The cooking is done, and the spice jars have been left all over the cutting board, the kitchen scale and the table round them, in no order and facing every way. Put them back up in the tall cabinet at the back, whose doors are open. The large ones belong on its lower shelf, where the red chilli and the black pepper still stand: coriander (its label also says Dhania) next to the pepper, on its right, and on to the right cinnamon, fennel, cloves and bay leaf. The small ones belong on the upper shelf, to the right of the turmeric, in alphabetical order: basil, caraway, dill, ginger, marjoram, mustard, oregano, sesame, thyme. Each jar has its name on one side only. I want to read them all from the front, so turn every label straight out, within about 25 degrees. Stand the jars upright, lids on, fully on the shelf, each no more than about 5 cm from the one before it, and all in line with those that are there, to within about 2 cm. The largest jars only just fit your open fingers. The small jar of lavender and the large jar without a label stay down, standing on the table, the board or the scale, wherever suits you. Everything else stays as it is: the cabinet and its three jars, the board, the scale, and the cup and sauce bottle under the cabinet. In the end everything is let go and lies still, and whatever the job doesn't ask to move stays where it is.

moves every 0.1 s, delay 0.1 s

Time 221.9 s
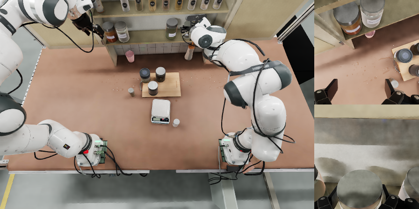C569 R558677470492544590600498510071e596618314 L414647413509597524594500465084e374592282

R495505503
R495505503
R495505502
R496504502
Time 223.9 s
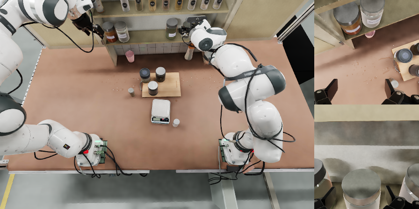C569 R557675466490541591599501510084e590619308 L414647413509597524594500465084e374592282

R513513448497501498500
R510515447493501498500
R507517450488501498500
R501520456483501497500
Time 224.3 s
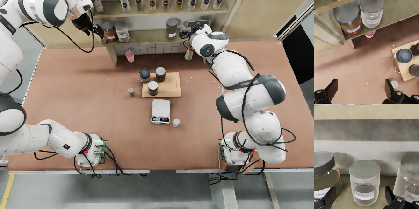C569 R556675455491541591599500510084e587617299 L414647413509597524594500465084e374592282

R496519457479500498500
R485515454476496498500
R477509451474494499500
R467516444470494498500
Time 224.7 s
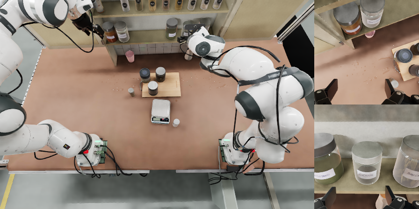C569 R554681447496556583600500505084e600607298 L414647413509597524594500465084e374592282

R458526437466494496500
R447538433462493494500
R439542435460493494500
R435545443461493493500
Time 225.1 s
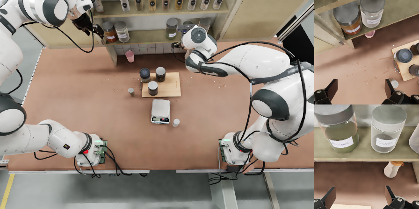C569 R542689430494582558600502507084e607604300 L414647413509597524594500465084e374592282

R435548452462494493500
R436555462465494493500
R438559468467494494500
R446559476474494495500
